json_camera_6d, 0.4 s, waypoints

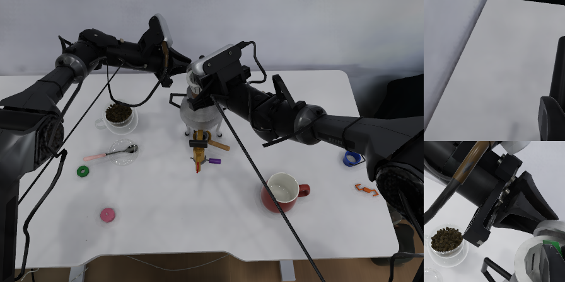R -24 -138 690, -57 -44 70, 79 -53 31, 5. L -60 -183 786, 82 2 57, 30 83 -47, 9. Camera 850, 1 -49 -87
{"right": {"position": [-0.024, -0.138, 0.690], "rotation": [-0.234, -0.722, -0.651, 0.791, -0.531, 0.306], "gripper": 0.005}, "left": {"position": [-0.060, -0.183, 0.786], "rotation": [0.479, -0.558, -0.677, 0.301, 0.829, -0.470], "gripper": 0.009}}

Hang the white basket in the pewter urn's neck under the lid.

{"right": {"position": [-0.021, -0.134, 0.704], "rotation": [-0.243, -0.730, -0.638, 0.792, -0.530, 0.305], "gripper": 0.000}, "left": {"position": [-0.060, -0.183, 0.786], "rotation": [0.481, -0.563, -0.672, 0.308, 0.826, -0.471], "gripper": 0.010}}
